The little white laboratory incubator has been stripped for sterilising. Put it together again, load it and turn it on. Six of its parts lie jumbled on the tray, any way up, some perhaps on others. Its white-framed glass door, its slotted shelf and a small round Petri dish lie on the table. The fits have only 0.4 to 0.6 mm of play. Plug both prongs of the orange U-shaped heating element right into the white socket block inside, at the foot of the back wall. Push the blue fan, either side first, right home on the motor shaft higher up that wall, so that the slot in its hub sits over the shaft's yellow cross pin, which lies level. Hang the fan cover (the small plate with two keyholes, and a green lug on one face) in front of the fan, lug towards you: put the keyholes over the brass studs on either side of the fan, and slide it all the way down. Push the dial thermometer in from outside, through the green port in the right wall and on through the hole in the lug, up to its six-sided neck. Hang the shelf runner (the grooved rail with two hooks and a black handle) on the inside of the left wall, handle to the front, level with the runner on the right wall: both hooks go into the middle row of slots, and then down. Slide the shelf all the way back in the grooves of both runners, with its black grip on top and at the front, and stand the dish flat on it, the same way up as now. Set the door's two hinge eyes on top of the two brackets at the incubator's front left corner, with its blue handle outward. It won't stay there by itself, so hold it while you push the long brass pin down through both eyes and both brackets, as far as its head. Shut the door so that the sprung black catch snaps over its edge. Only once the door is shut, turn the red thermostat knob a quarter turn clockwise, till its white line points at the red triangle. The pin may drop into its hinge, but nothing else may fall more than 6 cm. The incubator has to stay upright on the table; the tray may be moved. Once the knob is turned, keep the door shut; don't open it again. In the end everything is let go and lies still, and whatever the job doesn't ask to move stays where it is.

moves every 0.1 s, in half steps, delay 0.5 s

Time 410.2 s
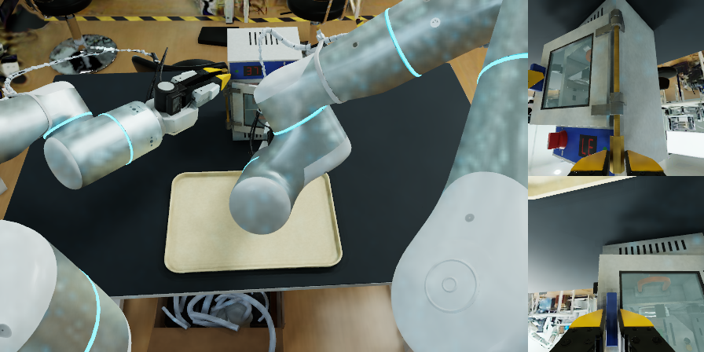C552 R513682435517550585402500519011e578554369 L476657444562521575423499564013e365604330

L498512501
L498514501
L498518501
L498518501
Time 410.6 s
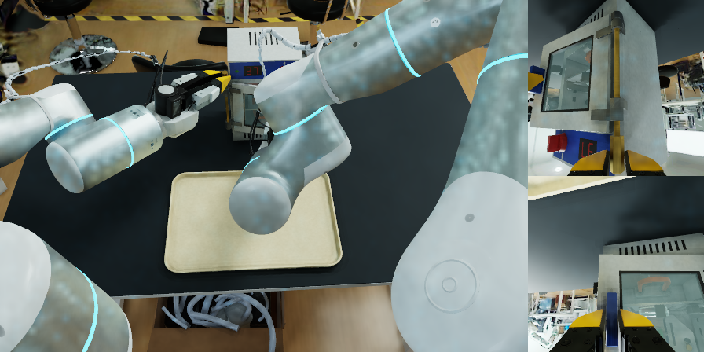C552 R513682435517550585402500519011e578554369 L476658444563520575423500564013e365606330

L498522501
L498524499
L498526501
L498526499e501514498
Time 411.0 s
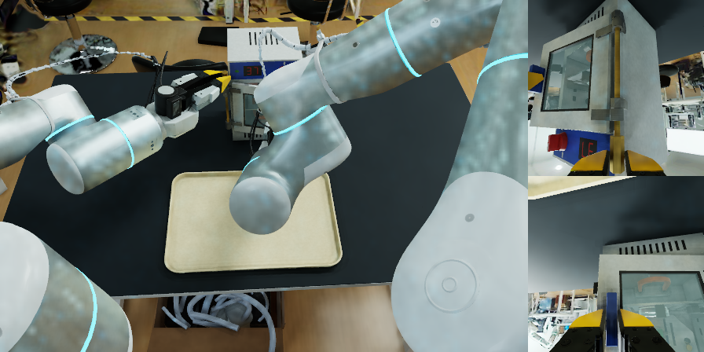C552 R513682435517550585402500519011e578554369 L476658444563519575423500564013e365607330

L496528499e499512498
L496524499497498505490
L496508499
L496506499
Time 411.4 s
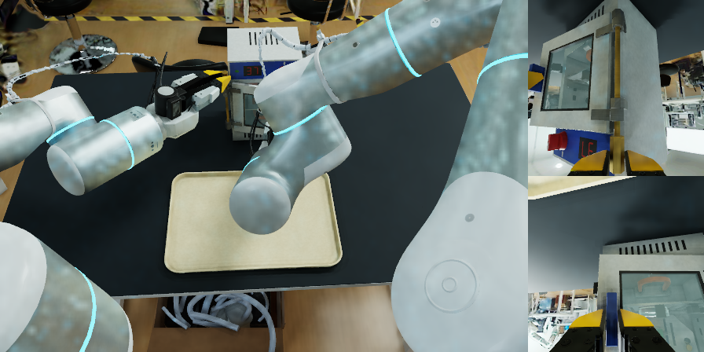C552 R513682435517550585402500519011e578554369 L476658444563518575423500564013e365608330

L496506499
L496506499
L496506499
L496506499
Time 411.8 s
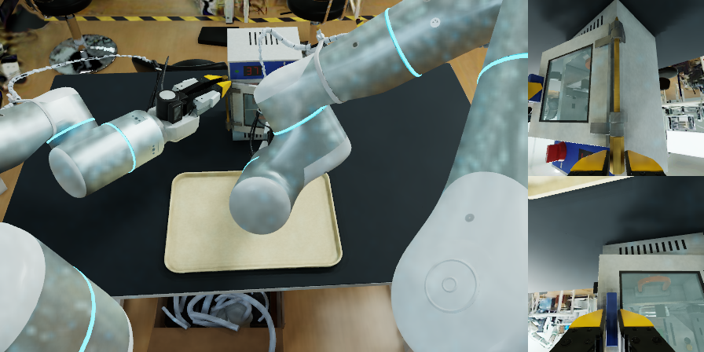C552 R513682435517550585402500519011e578554369 L476661444563520575423500564013e365609329

L496506499
L496504499
L496504499
L496504499
L496504499
L496504499
L496504499
L496504499
L496504499
L496504499
L498502501
L501500502
L501500502500500500524
L500500500500500500524
L500500500500500500518
L502496499
L502496499
L502496499
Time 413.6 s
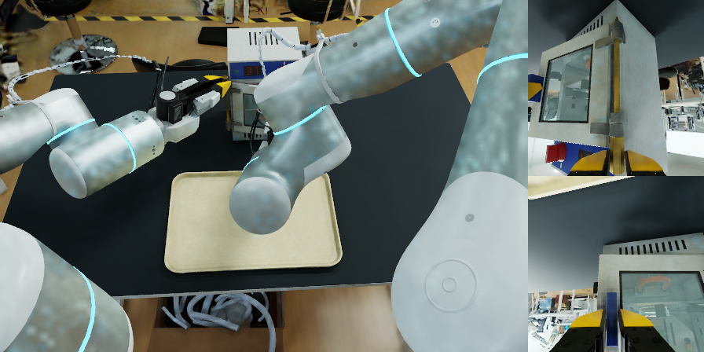C552 R513682435517550585402500519011e578554369 L476661444562520576423500564015e365610329

L502496499
L502496499
L502496499
hold
